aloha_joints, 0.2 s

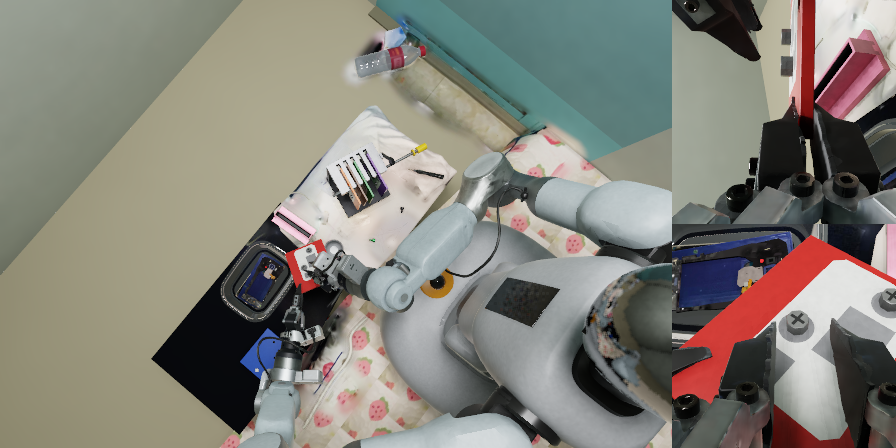R joints -26 85 -48 98 85 -10 76, 405 195 169, 59 28 -76, 14 -96 -24, 23. L joints -28 -39 143 -84 15 -16 -67, 391 252 154, 50 -79 -35, -35 18 -92, 5. Camera 347 147 1286, 7 -8 -99, -78 -63 0
[-0.484, -0.680, 2.496, -1.463, 0.258, -0.275, -1.164, 0.05, -0.457, 1.488, -0.845, 1.709, 1.482, -0.180, 1.327, 0.25]

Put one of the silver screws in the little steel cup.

[-0.484, -0.680, 2.496, -1.463, 0.258, -0.275, -1.165, 0.00, -0.458, 1.495, -0.847, 1.680, 1.476, -0.173, 1.304, 0.24]
